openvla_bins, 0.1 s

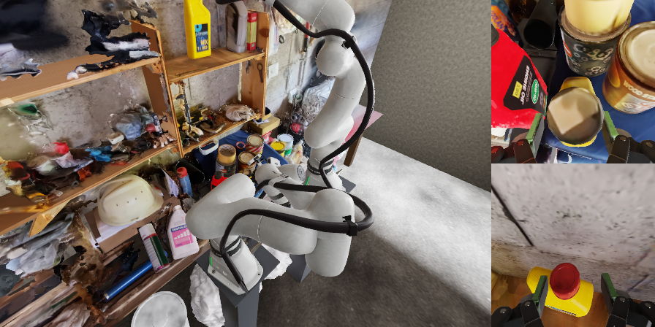R -178 -697 1014, -70 16 70, 54 -52 66, 64. L -1 83 1281, -67 13 73, 59 -52 62, 67. Camera 976, 0 -75 -66

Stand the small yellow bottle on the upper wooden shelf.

141 144 131 117 131 132 191 128 128 128 128 128 128 78
